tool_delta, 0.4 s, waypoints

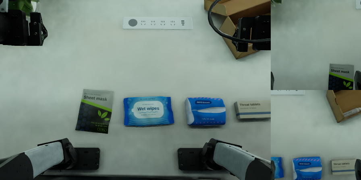R 278 406 264, 1 89 45, 100 0 0, 98. L -272 400 282, 0 88 48, 100 1 -2, 98. Camera 717, -1 95 32, 100 1 0

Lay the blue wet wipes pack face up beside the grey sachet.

R501500497499502500501 L500500500500500500501
